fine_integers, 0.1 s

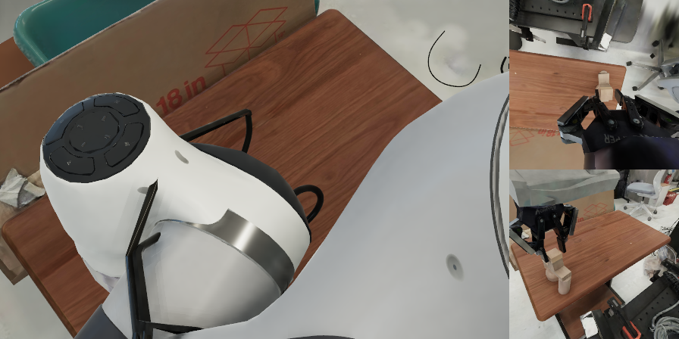R 476 235 124, -4 1 -100, -20 98 2, 43. Camera 259 283 822, 38 -28 -88, -60 -80 0
47616,23459,12426,3136,-30816,-181,4299

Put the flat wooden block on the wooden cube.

47690,23545,14559,3272,-30791,-170,5458
